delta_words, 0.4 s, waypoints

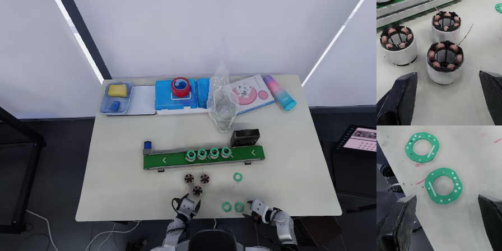R 241 1045 129, -63 70 34, 49 1 87, 53. L 6 1027 169, 44 44 78, 88 -2 -48, 53. Camera 1084, -1 89 46, 100 2 0

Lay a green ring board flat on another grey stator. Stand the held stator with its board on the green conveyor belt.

R left 16 down 22 away 6 tipaway 0 open 1 L right 11 down 23 away 21 tipaway 0 open 9
